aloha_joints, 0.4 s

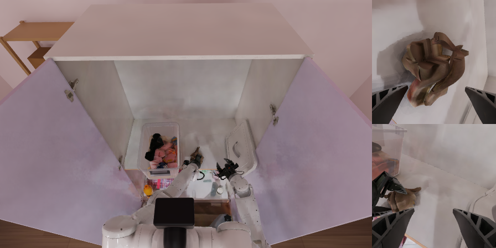R joints -97 -57 87 -96 11 13 21, 504 -246 196, 85 36 -38, 46 -86 22, 51. L joints 53 -108 -66 -23 -90 -9 14, 589 -95 47, 74 -24 -63, 57 -29 77, 75. Camera -73 -45 1312, 63 4 -78, 5 -100 -1
[0.928, -1.892, -1.149, -0.404, -1.571, -0.149, 0.252, 0.96, -1.696, -1.001, 1.521, -1.681, 0.199, 0.230, 0.371, 0.65]

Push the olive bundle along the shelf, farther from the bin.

[1.105, -1.833, -1.100, -0.751, -1.530, -0.164, 0.416, 0.97, -1.696, -1.001, 1.521, -1.681, 0.199, 0.230, 0.371, 0.67]
